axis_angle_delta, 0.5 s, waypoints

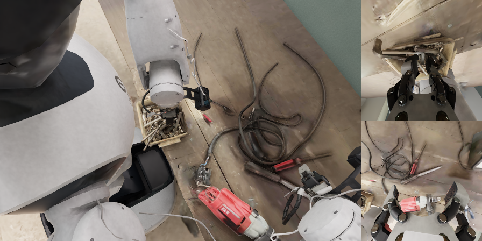R 460 -348 220, 55 14 -82, 26 -97 1, 120. L 227 17 62, 1 0 -100, -34 -94 0, 17. Camera 145 -233 775, 14 30 -94, 91 -42 0

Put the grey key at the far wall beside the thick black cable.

left position: 0.0 0.0 -0.1; rotation: 0.23 0.93 -0.29 0.1; gripper: 0.0
